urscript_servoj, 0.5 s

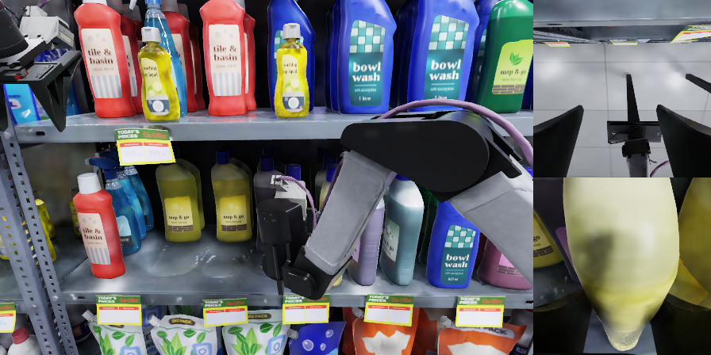R joints 52 137 67 62 61 7, 427 -22 -260, 98 -16 -7, -16 -99 1, 58. L joints 12 85 111 -88 5 11, 270 379 24, 48 2 -88, 0 -100 -2, 87. Camera -143 5 76, 94 5 -33, 4 -100 -2
servoj([0.9046, 2.3963, 1.1639, 1.0862, 1.0638, 0.1211]) # right
rq_move(85) # right
servoj([0.2065, 1.4811, 1.9443, -1.5389, 0.0805, 0.1886]) # left
rq_move(0) # left

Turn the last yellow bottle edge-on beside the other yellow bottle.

servoj([0.8931, 2.4047, 1.1840, 1.0789, 1.0976, 0.1117]) # right
rq_move(187) # right
